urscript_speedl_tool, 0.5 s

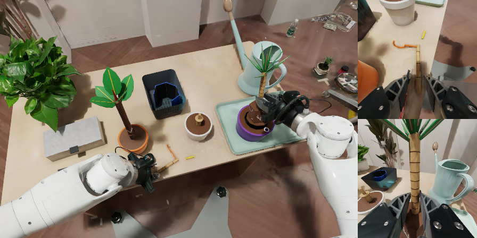R 287 630 438, -47 39 79, 87 2 50, 17. L -89 787 229, 42 86 28, 55 0 -84, 29. Camera 817, 0 87 49, 100 0 0

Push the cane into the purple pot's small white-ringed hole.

speedl(in_tool([0.002, 0.001, 0.027, 0.00, 0.00, 0.00]), a=5) # right
rq_move(255) # right
speedl(in_tool([-0.001, -0.001, 0.029, 0.00, 0.00, 0.01]), a=5) # left
rq_move(255) # left
